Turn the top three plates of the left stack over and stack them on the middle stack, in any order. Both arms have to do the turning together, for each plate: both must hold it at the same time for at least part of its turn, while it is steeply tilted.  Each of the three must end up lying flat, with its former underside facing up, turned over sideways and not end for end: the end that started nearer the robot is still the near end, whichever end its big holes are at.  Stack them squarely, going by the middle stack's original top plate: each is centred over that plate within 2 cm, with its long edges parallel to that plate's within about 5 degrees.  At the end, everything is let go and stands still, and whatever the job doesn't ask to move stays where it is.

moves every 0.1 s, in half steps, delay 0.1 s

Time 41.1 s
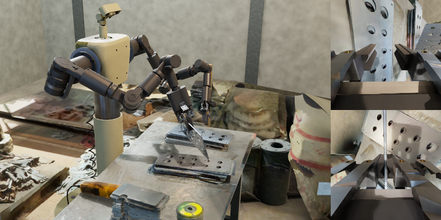C520 R530680667537593495411533469004e461634622 L556701744492573432468433432038e507663837

R496506477504476486497
R496508480503482492497
R500508479506484492497
R500506479508478488497
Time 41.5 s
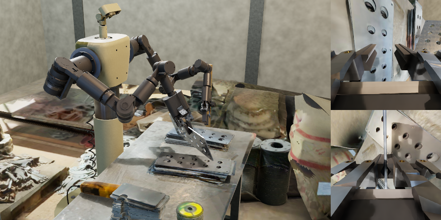C520 R530681663544590504419541458004e456639611 L556701744492573432468433432038e507663837

R497508481505484490497
R500508479505486490497
R502508477509480489497
R500508482508484493497
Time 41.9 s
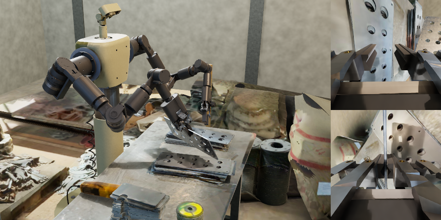C520 R529683658550585517431551448004e447645599 L556701744492573432468433432038e507663837

R503508482506486492497
R504508480508480491497
R503506482508486493497
R504508480509488495497
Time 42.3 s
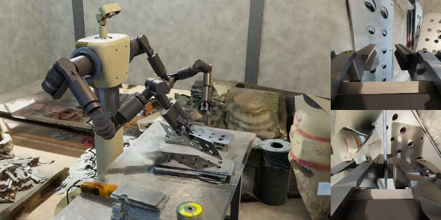C520 R530685654552582525440556443004e440648590 L556701744492573432468433432038e507663837

R504508480509480492497
R504508483508486493497
R506508482509488495497
R506508482512482492497
